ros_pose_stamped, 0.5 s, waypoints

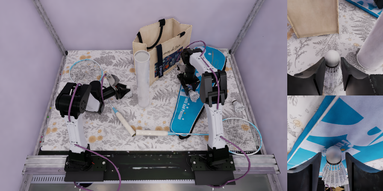R 404 -246 35, -12 -5 -99, 33 -94 0, 46. L 404 118 73, 53 -84 -8, -84 -54 6, 27. Camera -178 9 961, 51 1 -86, 0 -100 -2
right_pose: {position: {x: 0.4036, y: -0.2463, z: 0.0347}, orientation: {x: 0.983, y: 0.169, z: -0.065, w: 0.013}}
right_gripper: {position: 0.0457}
left_pose: {position: {x: 0.4044, y: 0.1183, z: 0.0726}, orientation: {x: 0.654, y: -0.335, z: 0.585, w: 0.344}}
left_gripper: {position: 0.0267}

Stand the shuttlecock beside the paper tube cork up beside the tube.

right_pose: {position: {x: 0.4038, y: -0.2464, z: 0.0348}, orientation: {x: 0.983, y: 0.169, z: -0.064, w: 0.013}}
right_gripper: {position: 0.0459}
left_pose: {position: {x: 0.3974, y: 0.1152, z: 0.0742}, orientation: {x: 0.640, y: -0.344, z: 0.593, w: 0.347}}
left_gripper: {position: 0.0000}
